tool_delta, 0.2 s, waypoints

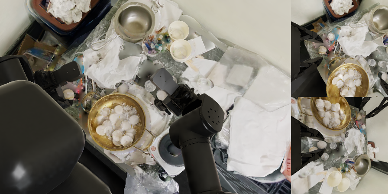R 57 1292 283, -34 90 29, 64 0 77, 39. L -259 1310 296, 23 97 9, 35 0 -94, 58. Camera 1351, 0 98 21, 100 0 0

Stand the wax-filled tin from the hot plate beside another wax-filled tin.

R496504506504499493495 L500500500500500500499
